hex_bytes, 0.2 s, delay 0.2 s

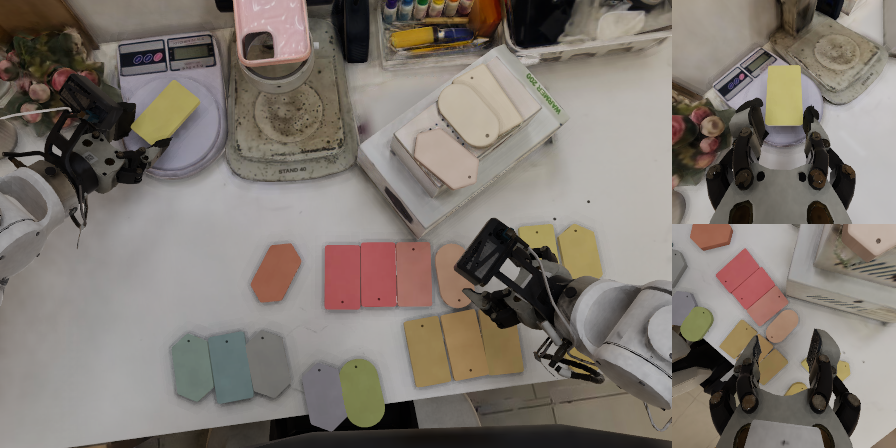R 189 788 85, -47 81 36, 61 -1 79, 68. L -262 829 284, 54 53 66, 78 0 -63, 51. Camera 903, 0 98 18, 100 0 0

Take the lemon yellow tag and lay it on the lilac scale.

8008008008008008006D97787D583F80772880CEB8
